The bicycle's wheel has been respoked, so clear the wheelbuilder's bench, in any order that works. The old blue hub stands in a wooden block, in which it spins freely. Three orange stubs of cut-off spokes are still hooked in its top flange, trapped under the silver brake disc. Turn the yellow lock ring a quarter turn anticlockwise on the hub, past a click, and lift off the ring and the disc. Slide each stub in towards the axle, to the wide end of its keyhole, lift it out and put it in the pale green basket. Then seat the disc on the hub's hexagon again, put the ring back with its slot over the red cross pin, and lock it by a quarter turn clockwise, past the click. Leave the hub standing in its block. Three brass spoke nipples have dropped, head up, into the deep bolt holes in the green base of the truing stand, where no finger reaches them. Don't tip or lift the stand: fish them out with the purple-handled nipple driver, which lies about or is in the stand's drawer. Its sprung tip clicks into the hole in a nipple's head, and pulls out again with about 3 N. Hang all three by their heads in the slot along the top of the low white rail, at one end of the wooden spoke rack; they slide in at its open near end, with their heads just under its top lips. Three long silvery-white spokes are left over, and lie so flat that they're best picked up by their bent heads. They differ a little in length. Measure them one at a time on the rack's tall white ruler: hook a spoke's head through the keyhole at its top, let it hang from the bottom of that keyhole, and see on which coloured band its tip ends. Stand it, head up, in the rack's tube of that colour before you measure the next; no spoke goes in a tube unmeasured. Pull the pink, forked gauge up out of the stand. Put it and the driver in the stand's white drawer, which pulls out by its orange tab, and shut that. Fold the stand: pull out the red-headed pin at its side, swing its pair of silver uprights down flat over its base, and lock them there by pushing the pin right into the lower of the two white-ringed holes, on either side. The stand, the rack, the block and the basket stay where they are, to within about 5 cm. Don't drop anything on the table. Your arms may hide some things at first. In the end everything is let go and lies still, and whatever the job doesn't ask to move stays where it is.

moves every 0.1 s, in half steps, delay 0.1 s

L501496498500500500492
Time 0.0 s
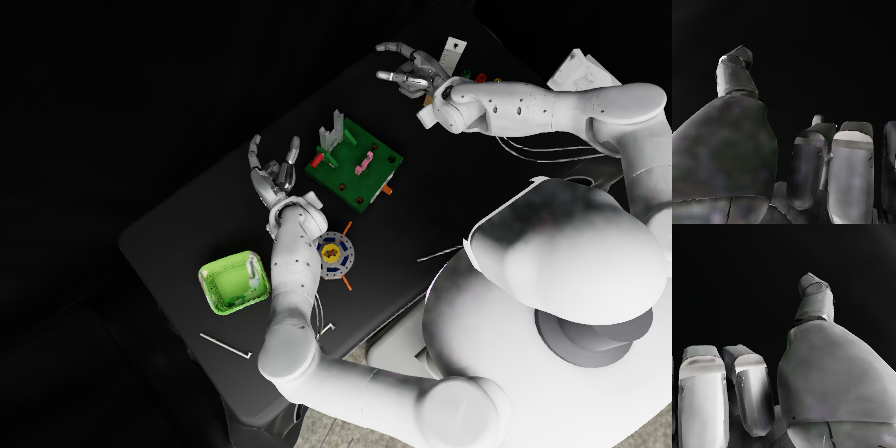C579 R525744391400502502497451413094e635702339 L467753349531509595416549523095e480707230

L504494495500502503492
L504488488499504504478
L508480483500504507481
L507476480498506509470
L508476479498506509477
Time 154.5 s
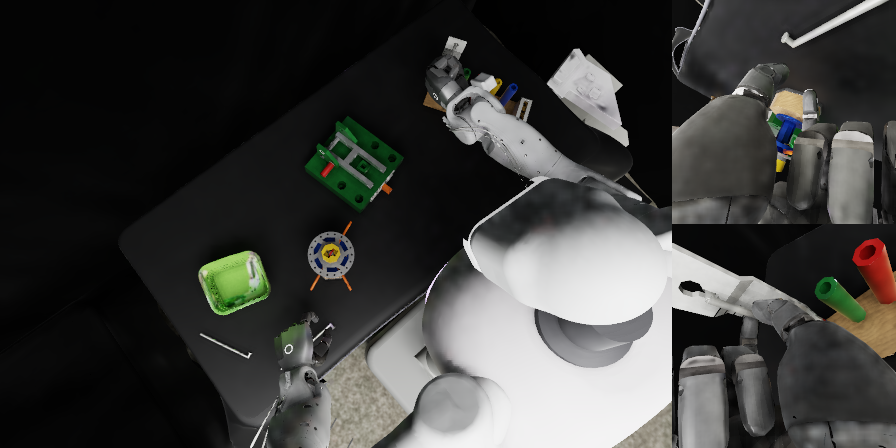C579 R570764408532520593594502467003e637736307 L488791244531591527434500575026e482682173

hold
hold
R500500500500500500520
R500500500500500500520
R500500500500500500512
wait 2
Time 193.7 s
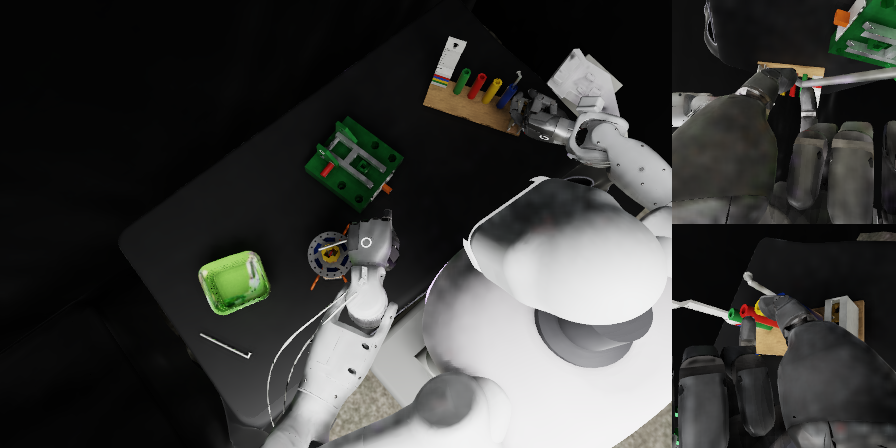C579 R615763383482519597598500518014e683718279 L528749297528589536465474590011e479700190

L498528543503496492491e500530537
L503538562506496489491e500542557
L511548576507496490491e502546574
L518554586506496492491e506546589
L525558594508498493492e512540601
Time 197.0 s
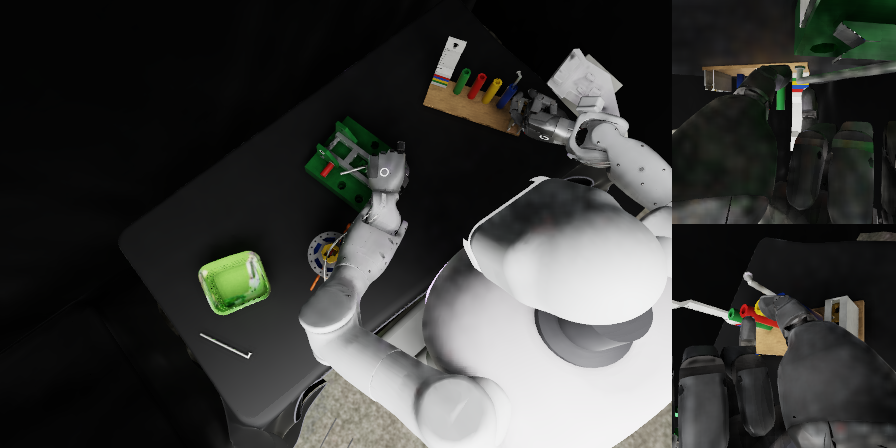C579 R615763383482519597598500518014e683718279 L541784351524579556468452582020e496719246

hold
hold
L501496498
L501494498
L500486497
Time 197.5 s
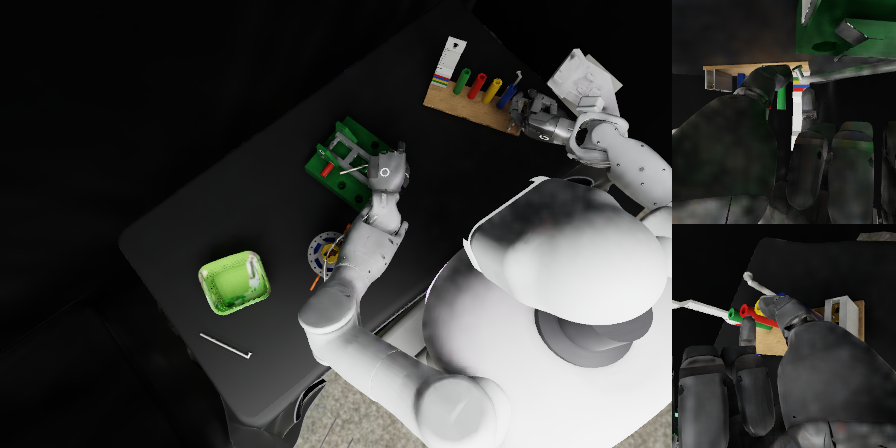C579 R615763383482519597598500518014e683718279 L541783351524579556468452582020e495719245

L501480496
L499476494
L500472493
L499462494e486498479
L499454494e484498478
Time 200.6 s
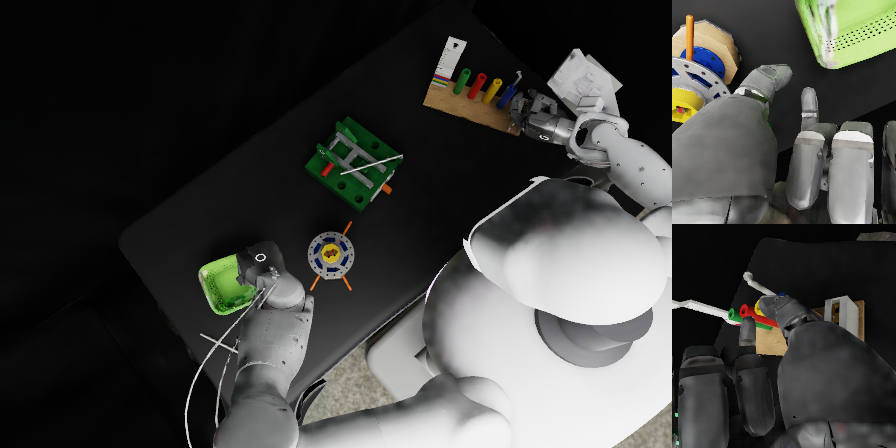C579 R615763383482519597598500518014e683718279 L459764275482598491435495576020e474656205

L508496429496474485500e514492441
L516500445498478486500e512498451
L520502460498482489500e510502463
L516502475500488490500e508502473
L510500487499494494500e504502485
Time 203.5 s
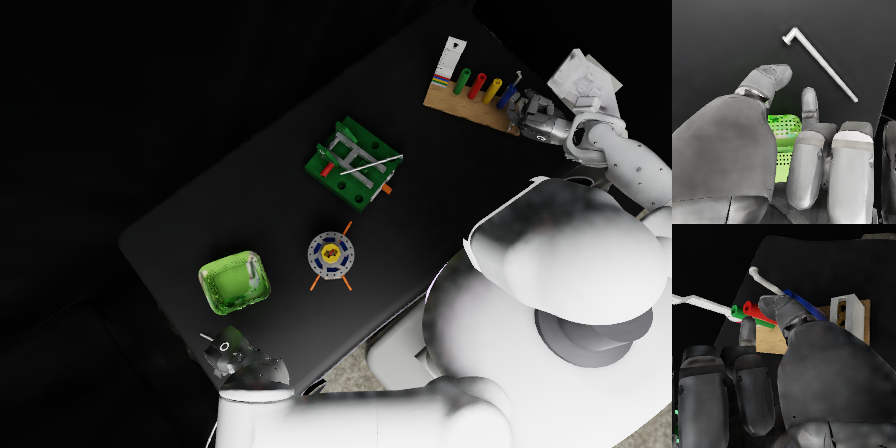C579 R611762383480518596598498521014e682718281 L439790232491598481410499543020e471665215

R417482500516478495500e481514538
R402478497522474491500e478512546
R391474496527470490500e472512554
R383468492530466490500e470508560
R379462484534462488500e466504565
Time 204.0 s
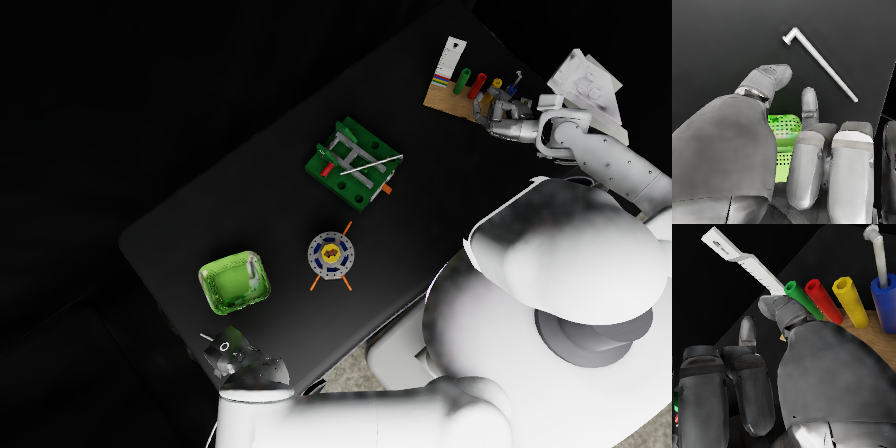C579 R582757381453500588587482546014e675721295 L439790232491598481410499543020e471665215

R383458480541460486500e465498566
R385460474545458484500e464490571
R394462471547458480500e464482571
R406464469551456478500e466474569
R420470470552456477500e467468568
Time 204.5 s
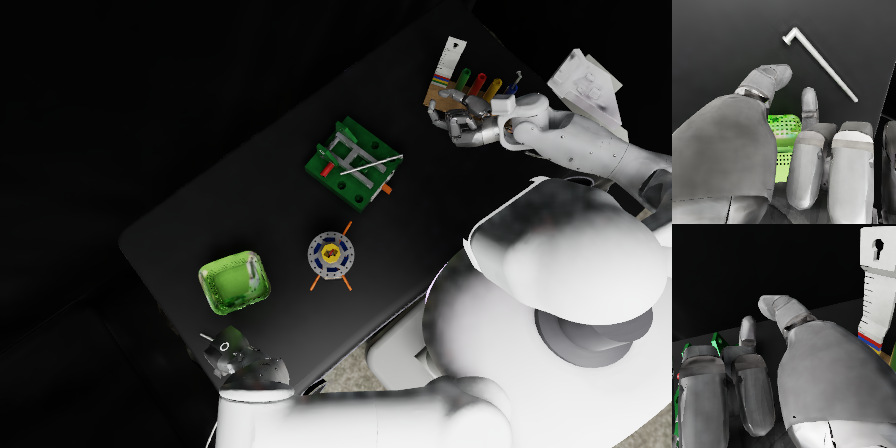C579 R553749372420480557557445561014e667718313 L439790232491598481410499543020e471665215

R435478474554458475500e470462563
R451488478554462475500e474456558
R468494486553462472500e478450553
R484500498553466470500e481448546
R497504508553470470500e486448539
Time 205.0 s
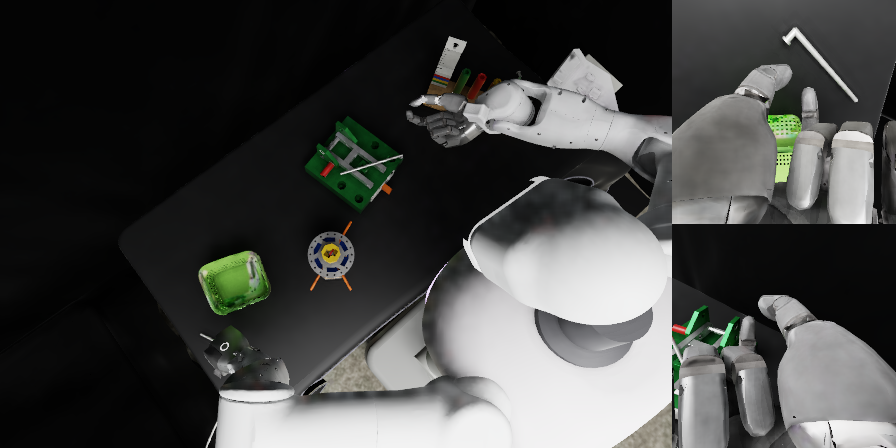C579 R541748367402487513517408537014e660706327 L439790232491598481410499543020e471665215

R510506517548472469500e490448533
R521508526544474471500e492450527
R528506533540478473500e496452522
R531504536535484474500e498456516
R532502537531486476500e500462513
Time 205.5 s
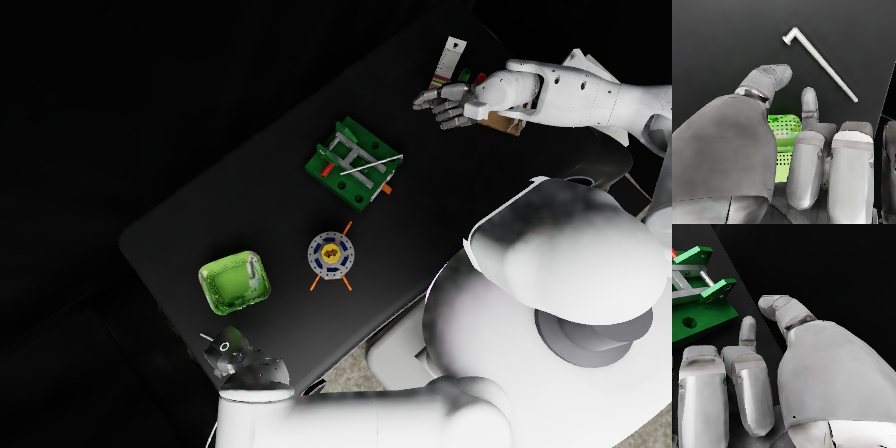C579 R547751372401513491487401501014e658695334 L439790232491598481410499543020e471665215

R532502534528488479500e501468508
R527500528522492484500e504476505
R522500521514496488500e502482504
R512500514508498493500e500490503
R504498505e500496500
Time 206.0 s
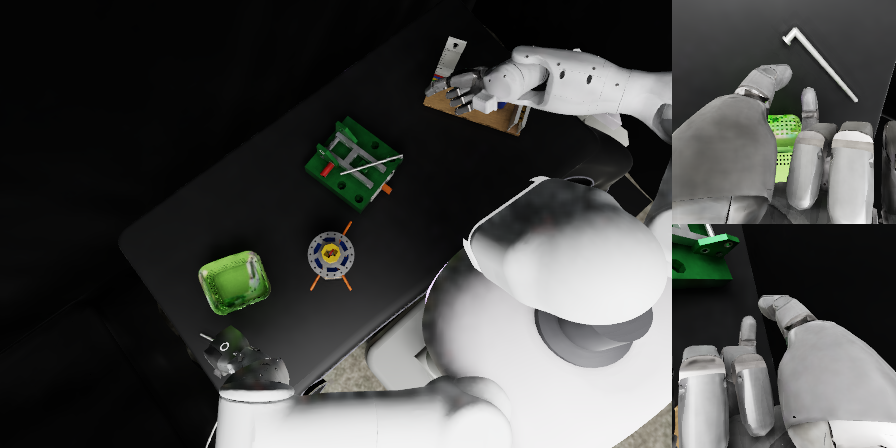C579 R554752380406531488472406479014e658688336 L439790232491598481410499543020e471665215

hold
hold
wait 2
R494506495501496498500e493500502
R474518475508484493500e477502510
R450532447517470488500e457502518
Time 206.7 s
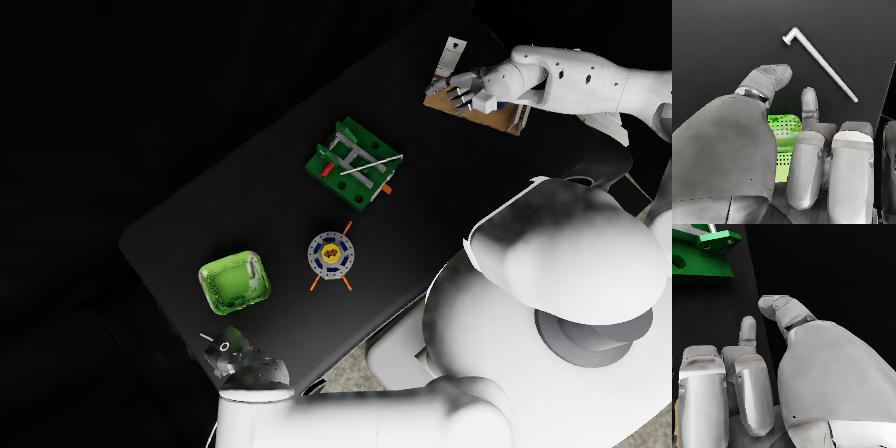C579 R553753379407533485471407476014e656687337 L439790232491598481410499543020e471665215

R432546427523458482500e436500525
R425550414531446478500e417494528
R425552406541434476500e404484525
R434552408549426474500e394474521
R450550417555424474500e390464513
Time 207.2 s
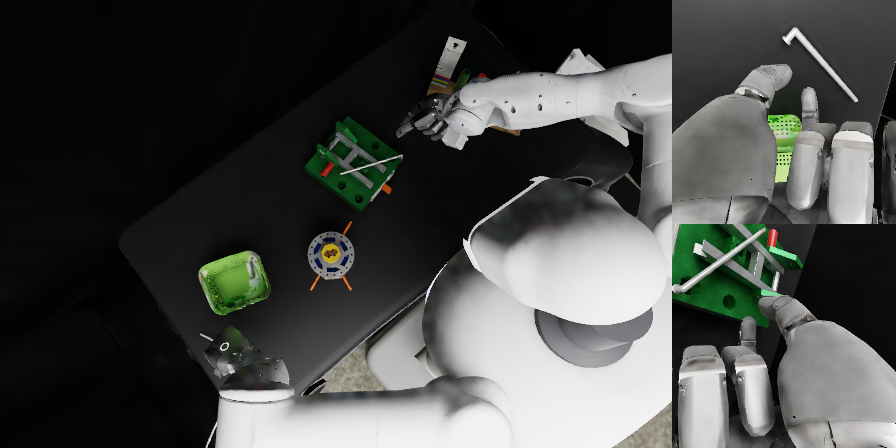C579 R536767358432560458475427436014e636685343 L439790232491598481410499543020e471665215

R466542439558422473500e389456504
R479536462559422472500e394450495
R491524486558428473500e405450486
R498514503552436477500e419450482
R501504516544448481500e433456480
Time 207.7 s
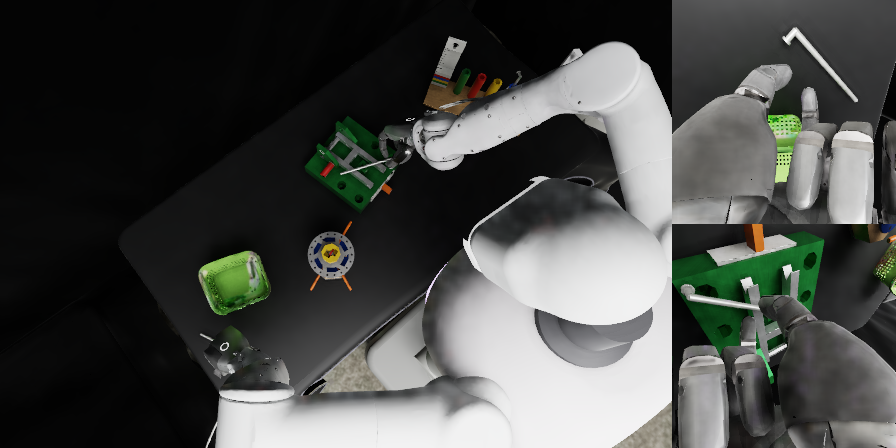C579 R531778348485595474526478406014e609673342 L439790232491598481410499543020e471665215

R501498518534460485500e452468481
R499498512520476490500e473482490
R500500503506492495500e489494494
R500500500
hold
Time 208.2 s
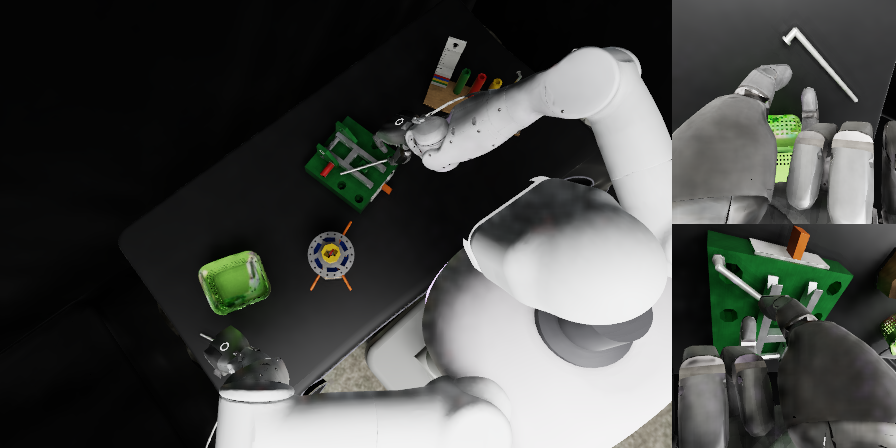C579 R531778351496599488542491410014e600667339 L439790232491598481410499543020e471665215

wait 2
R501504498
R501508498
R504514498
R504520498e476498489
R501522498e468498486
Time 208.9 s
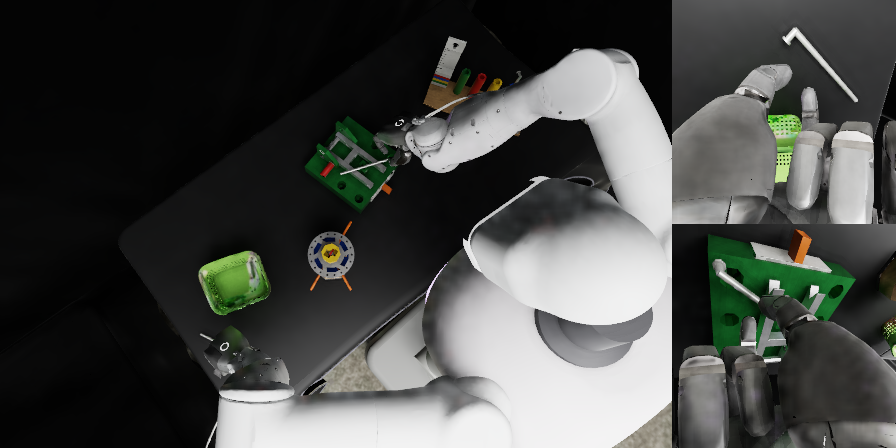C579 R532780351497599488542490410014e599668339 L439790232491598481410499543020e471665215

R495518496
R498520496
R500520497
R500510497500498500496
Re491496496
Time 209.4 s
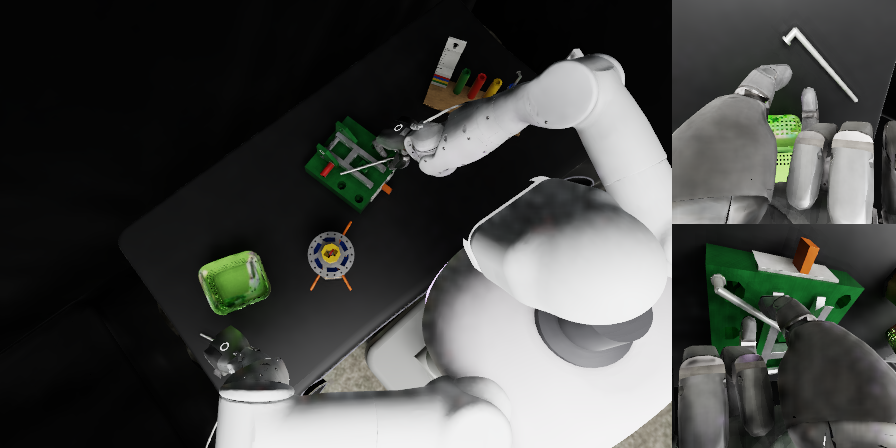C579 R531785350497599488543490410014e595670337 L439790232491598481410499543020e471665215

Re491496496
hold
hold
hold
R502500501502500501489
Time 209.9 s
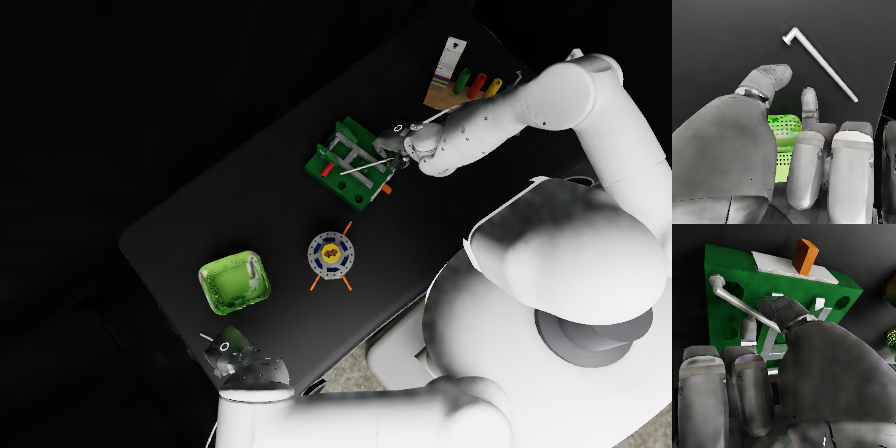C579 R531785350497599488543491410012e594670337 L439790232491598481410499543020e471665215

R502500501502500501489
R499500502
R499500502
hold
R501494498
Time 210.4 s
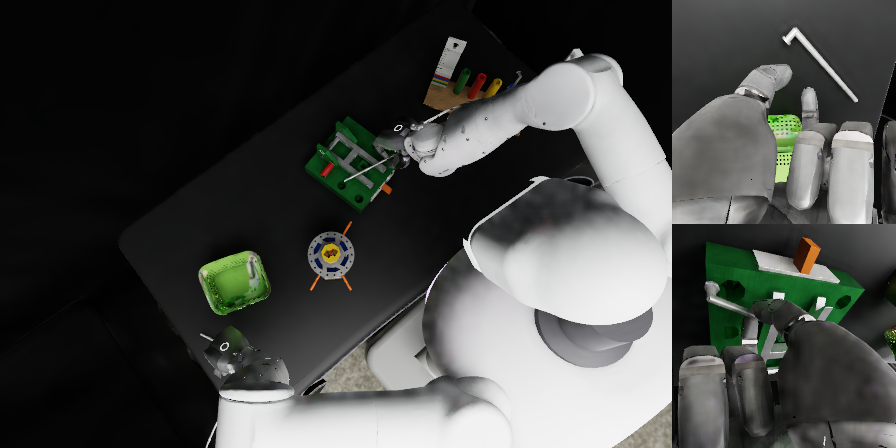C579 R531785350496599488543491410003e594669337 L439790232491598481410499543021e471665215

R500486500
R499466502
R499450502
R499450504e499450492
R500454503e496452489
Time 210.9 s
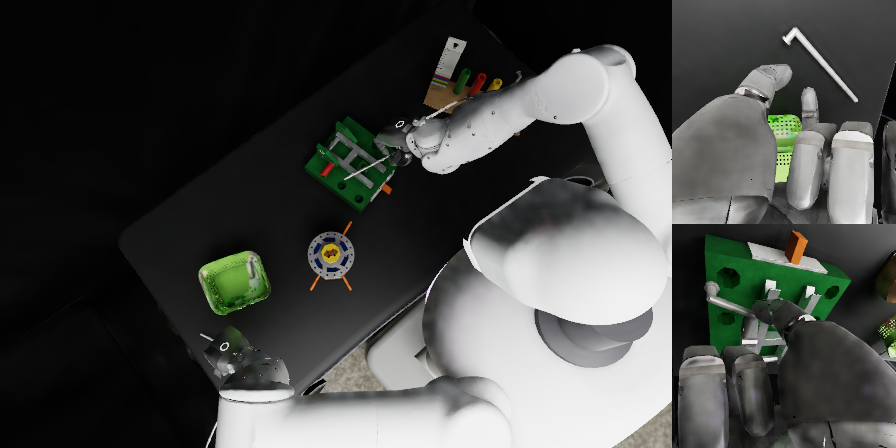C579 R532776350497599488543491410003e595663337 L439790232491598481410499543021e471665215

R497472500
R499494502
hold
hold
R498502496494502501499e503504502
R492506487485508504499e510512507
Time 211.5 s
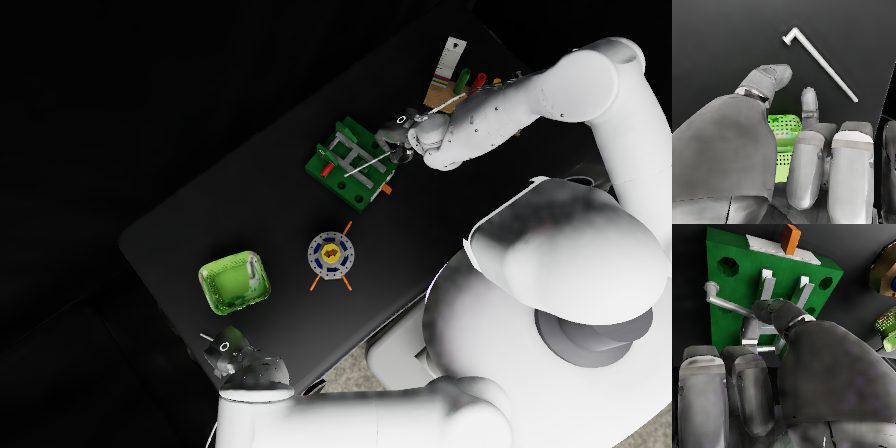C579 R531773350496599488543491410003e595659336 L439790232491598481410499543021e471665215

R488510476475516506499e516522512
R484514465464522511499e524534518
R476512459454528515499e533544520
R469504462446534519499e539550522
R463492472442540524499e547556520
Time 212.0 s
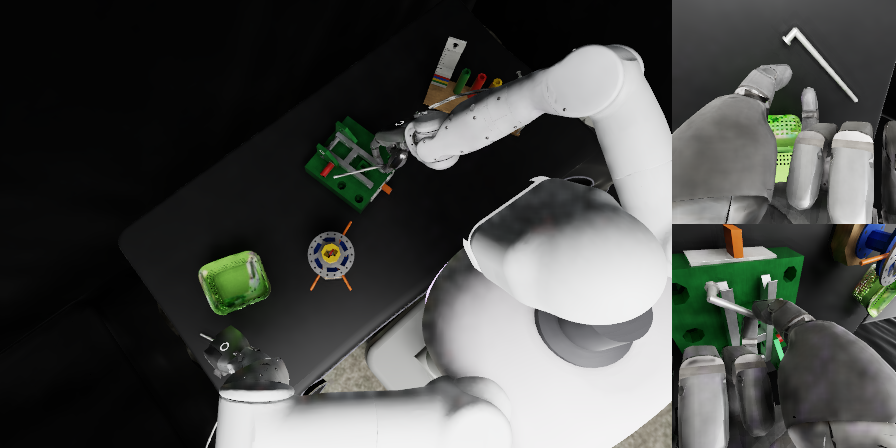C579 R525775340477586454525460412003e603668340 L439790232491598481410499543021e471665215

R461480488436544529499e554560518
R465468514435548534499e559560514
R470456543438552539499e566560509
R483448572440556543499e566556505
R501446598445558544499e567550500
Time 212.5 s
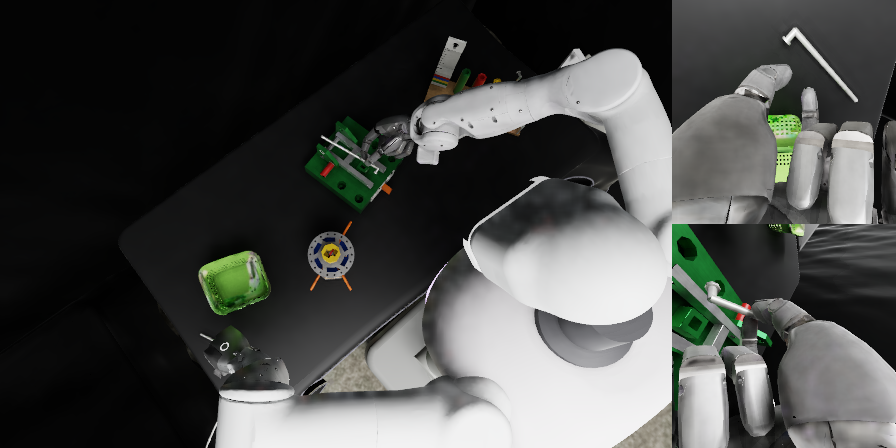C579 R516766345433540437512422438003e617682343 L439790232491598481410499543021e471665215

R522448621455556544499e566546495
R542452634463556540499e563538492
R560458633470554537499e557530490
R570464623478548533499e550524490
R568474603482540527499e540518490
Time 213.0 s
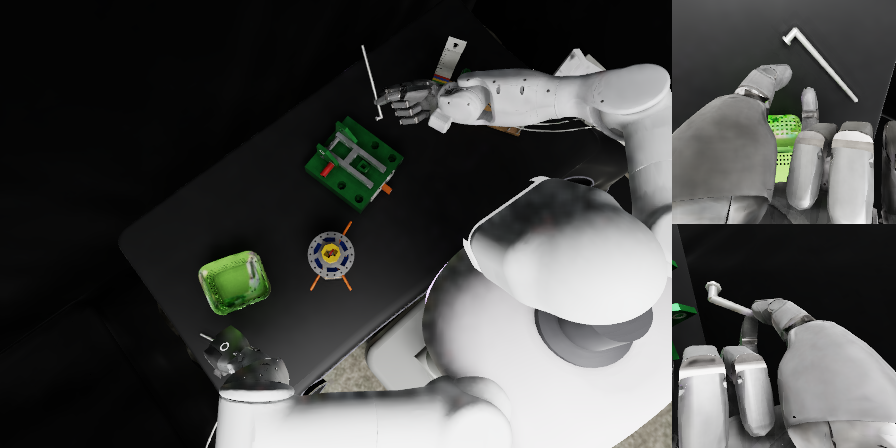C579 R527750381403484481522410464003e633693342 L439790232491598481410499543021e471665215

R557482578488530519499e529514492
R535490544494516511499e516508495
R514498515499506504499e506502499
hold
hold
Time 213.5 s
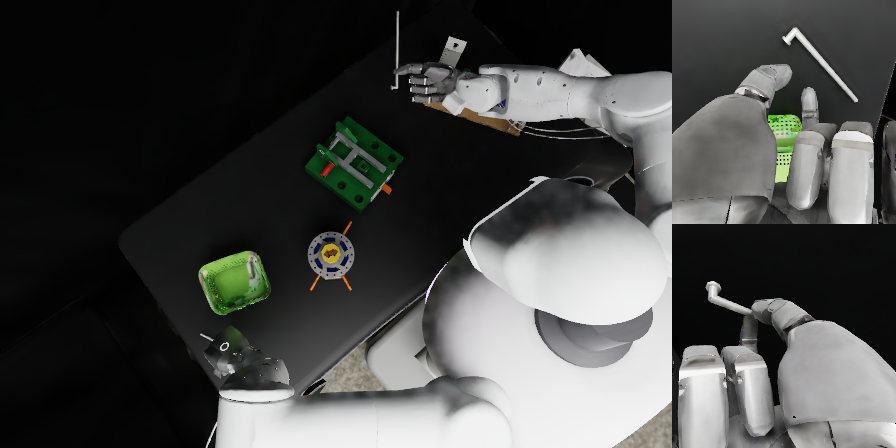C579 R534748392403474496526410465003e638695341 L439790232491598481410499543021e471665215

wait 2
R495498496498500503499e498502499
R482490487490502513499e497512498
R469478474478504526499e493524492
R462470464467506538499e491534488
R460464463460510547499e489544484
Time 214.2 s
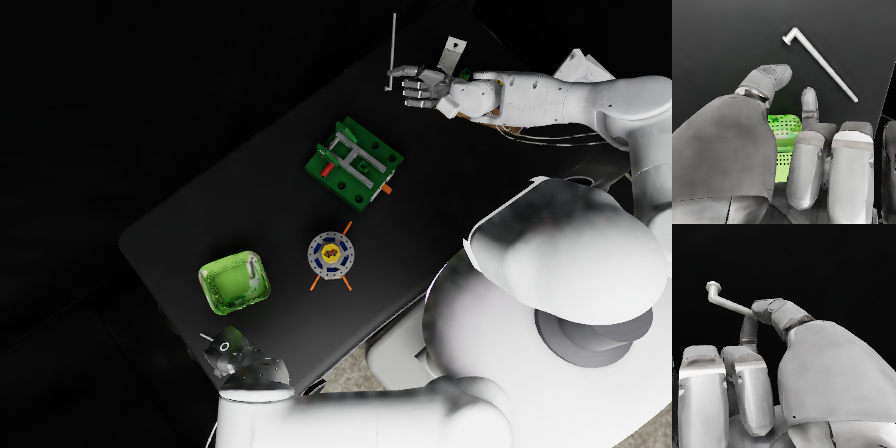C579 R530744388409460503538411475003e637699339 L439790232491598481410499543021e471665215

R467460468452516554499e490552477
R481462478446522559499e492558471
R500470493439526562499e494562465
R521482506433532562499e497564458
R542502517432538561499e499564452
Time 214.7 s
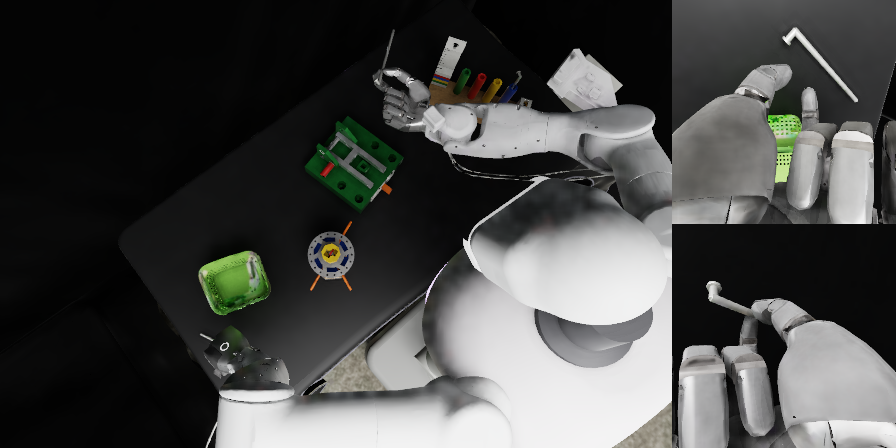C579 R525733383447431549580440502003e635714332 L439790232491598481410499543021e471665215

R561526526431542558499e501562446
R576548525429544554499e505560444
R586568519431544548499e509552442
R590580510436544542499e509546442
R587584500442542537499e509540444
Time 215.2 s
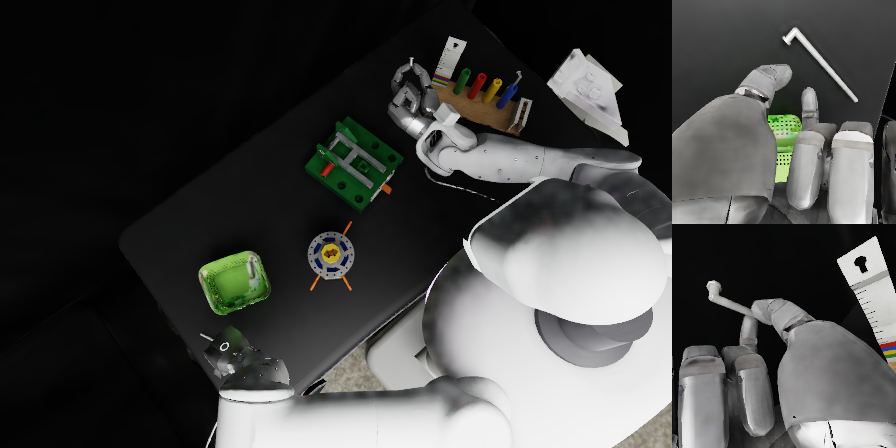C579 R547745390515475596598490483003e636730316 L439790232491598481410499543021e471665215

R579582492450536530499e510532450
R567570488458530523499e510524457
R550552487470522517499e507516468
R527530490483512510499e503508482
R509512494495504504499e502504494
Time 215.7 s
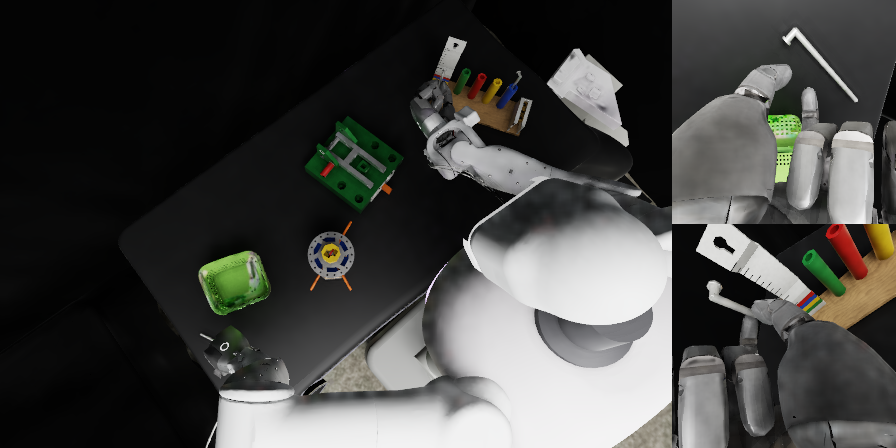C579 R562760389539511591592500461003e638736307 L439790232491598481410499543021e471665215

hold
hold
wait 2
R511498536504500498499e497496508
R534498601509498494499e493492520
R540498607509496494499e493490520
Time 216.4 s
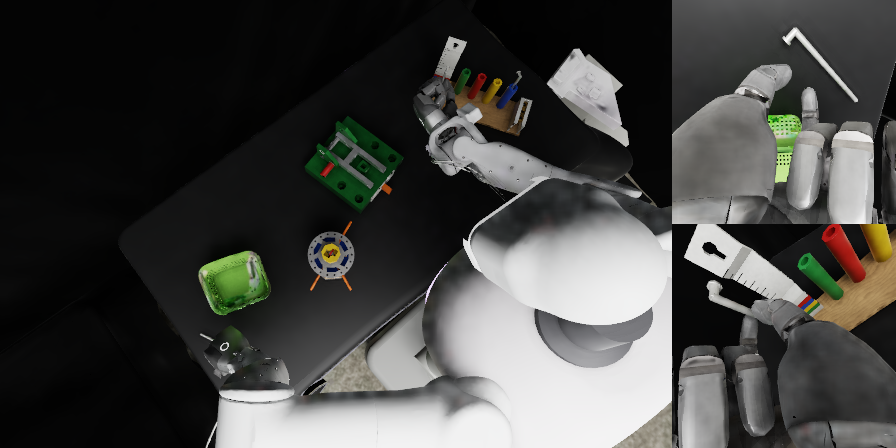C579 R566761399540509591592500460003e638736307 L439790232491598481410499543021e471665215

R520498547e498496509
R502500507
hold
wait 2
R501498506
R503498510
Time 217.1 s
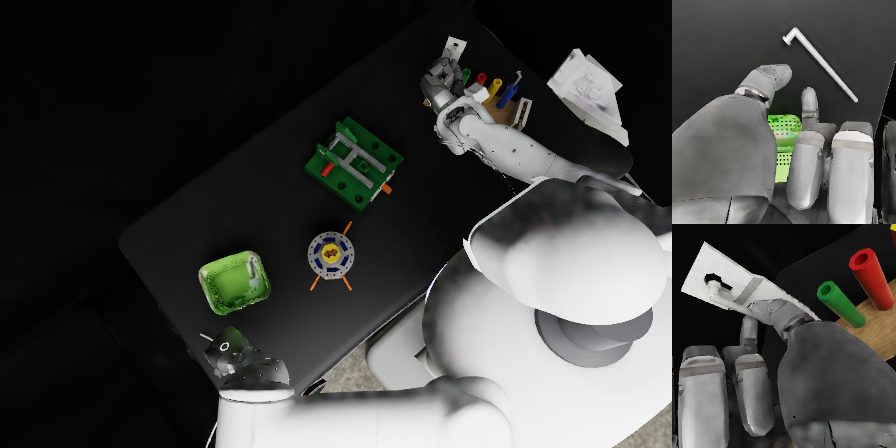C579 R569761405539507592592499461003e637735309 L439790232491598481410499543021e471665215

R503500510
R502500507
R499498504
R498498503
R502500501
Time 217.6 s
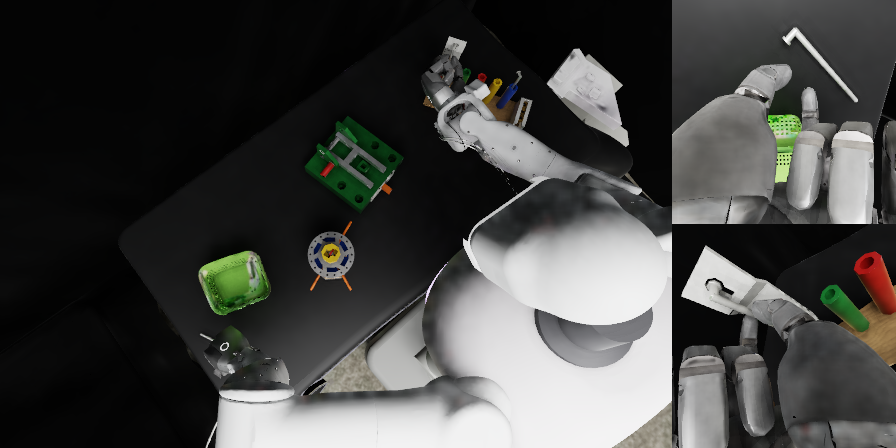C579 R569760407539507592592499461003e637735310 L439790232491598481410499543021e471665215

R504502501
hold
R499502502
hold
R499498502
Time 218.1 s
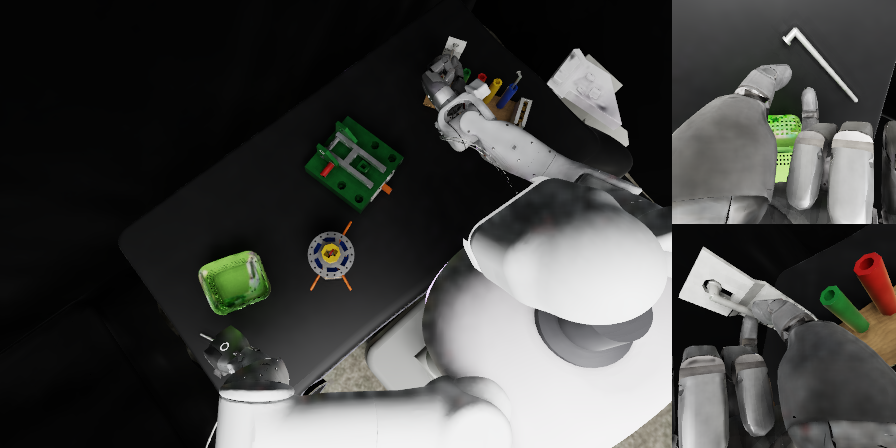C579 R570761407539507592592499461003e637735310 L439790232491598481410499543021e471665215

R502500501
R503502502
R500500503
R498498503
R499498502
R502498501
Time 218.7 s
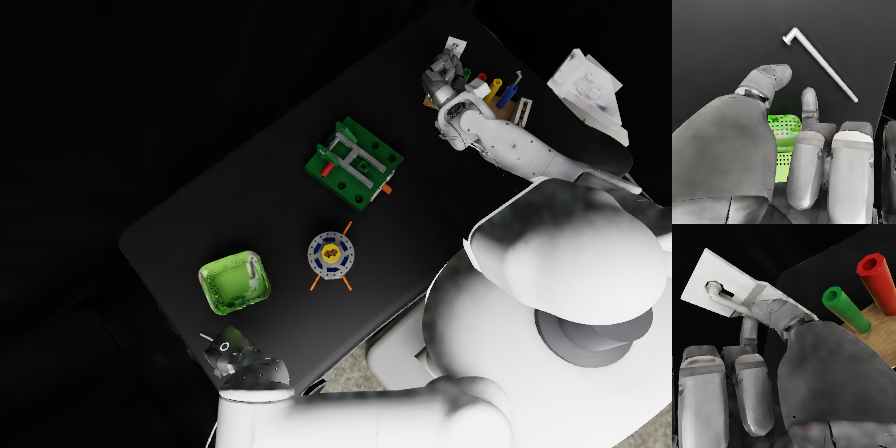C579 R569760407539507592592500461003e637734310 L439790232491598481410499543021e471665215

R504500505
R504502508
R502500504
R502500504
R502500507
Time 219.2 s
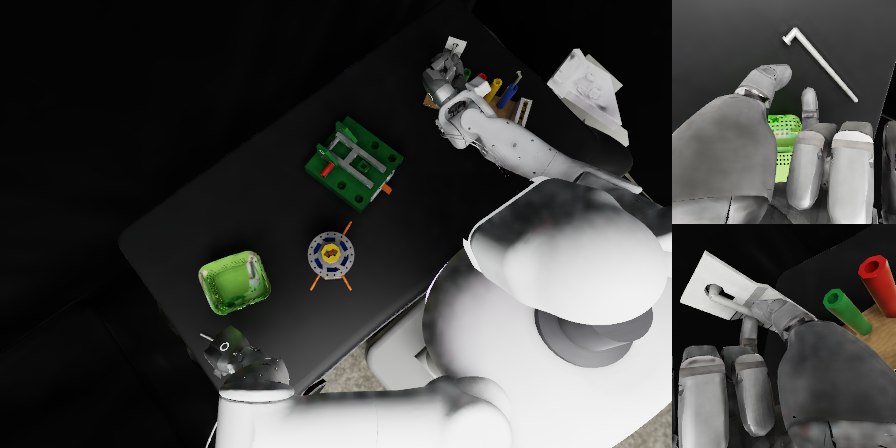C579 R570760408539507592592499461003e637734310 L439790232491598481410499543021e471665215

R502502504
R502506501
R500508500
R500506500
R500504500
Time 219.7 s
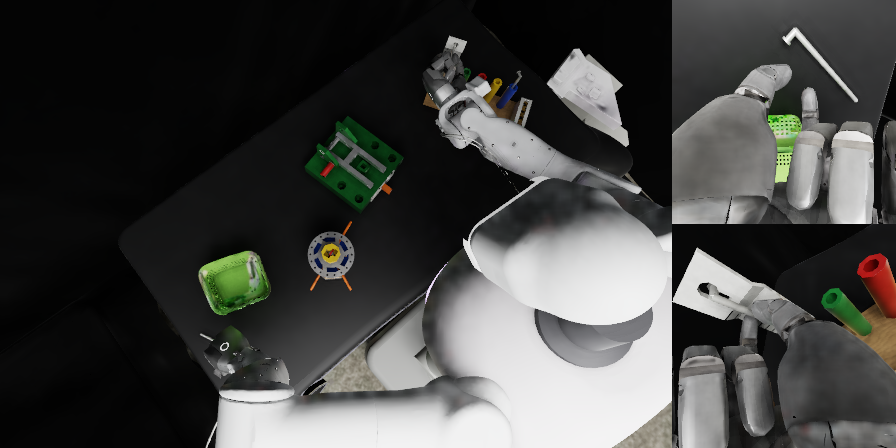C579 R570761409539507592592500461003e637734310 L439790232491598481410499543021e471665215

R500506500
R500508500
R500508500
R500508500
R500504500
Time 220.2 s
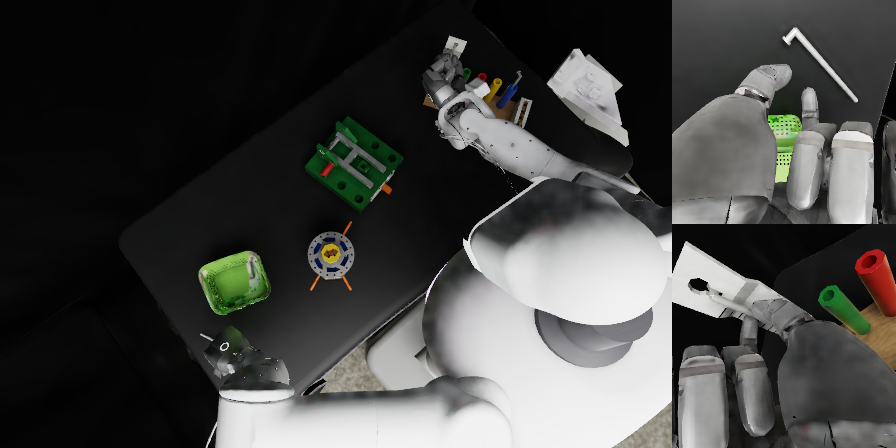C579 R570763409539507592592500461002e636734310 L439790232491598481410499543021e471665215

hold
hold
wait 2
R500502500500500500520
R500500500500500500520
R498500499500500500512
